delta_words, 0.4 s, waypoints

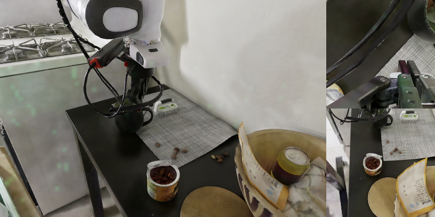R -59 336 538, -8 99 10, 26 -8 96, 5. Camera 500, 3 53 85, 100 -5 0

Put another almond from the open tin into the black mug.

R left 47 up 2 away 78 tipnear 6 cw 1 tipright 4 close 5
